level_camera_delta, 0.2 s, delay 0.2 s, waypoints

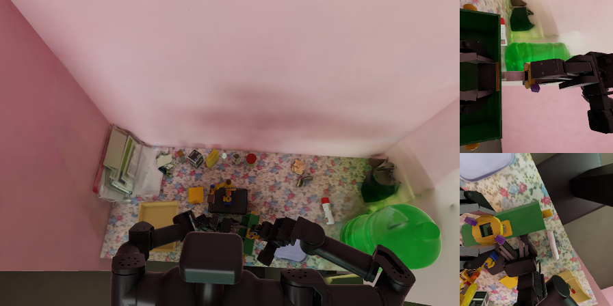R 121 1190 146, -42 90 9, -77 -41 48, 45. L 84 1263 153, 96 -5 -26, -26 1 -96, 40. Camera 1399, 0 92 40, 100 -1 0

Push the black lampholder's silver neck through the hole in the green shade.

R498506500499500499455 L501500500500501500460
